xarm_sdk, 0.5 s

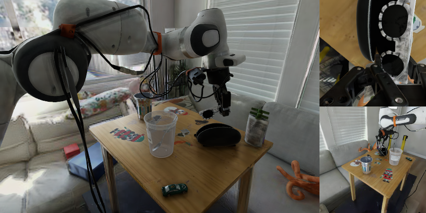R 731 -172 129, 12 -20 -97, 71 70 -6, 41. Camera 132 -453 413, 64 67 -39, 72 -70 -2
arm.set_servo_cartesian([731.4, -172.2, 129.2, -176.7, 13.0, 135.2])
arm.set_gripper_position(396)

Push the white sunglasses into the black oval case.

arm.set_servo_cartesian([732.3, -176.4, 104.7, -176.0, 9.3, 135.3])
arm.set_gripper_position(9)
